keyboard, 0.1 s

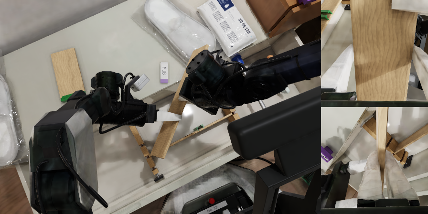R 64 650 145, -44 89 10, 82 44 -37, 8. L 24 665 97, 90 43 -2, 42 -90 -11, 76. Camera 762, 0 98 19, 100 0 0

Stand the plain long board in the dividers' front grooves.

R> f1 w1 x8 L> r2 w1 z23
